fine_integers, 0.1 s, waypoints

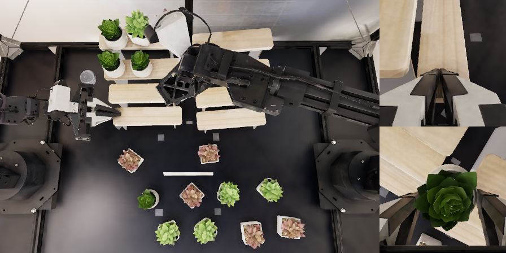R 220 1 191, 27 16 -95, 56 -83 2, 51. L 171 205 65, 3 -92 -38, -100 -3 -1, 0. Camera -4 -4 713, 21 0 -98, 0 -100 0
22047,112,19137,-28951,-8942,-4709,5127,17113,20462,6547,15142,-14837,10183,0

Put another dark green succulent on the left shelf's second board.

25923,4038,19791,-28497,-9237,-4851,2938,16627,20770,5775,15325,-14797,9886,0
